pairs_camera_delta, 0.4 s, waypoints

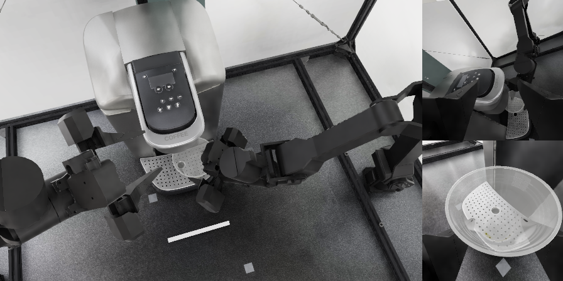R -27 60 792, -75 -3 66, 38 -84 40, 68. L -96 19 503, 74 -41 53, 39 91 16, 56. Camera 813, 0 -43 -90

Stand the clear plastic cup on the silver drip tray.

R: position x=-14 y=+0 z=+1 rotation rx=+0.0 ry=+0.5 rz=+1.0 grip=-2 | L: position x=+0 y=+0 z=+0 rotation rx=+0.0 ry=+0.1 rz=-0.1 grip=+1
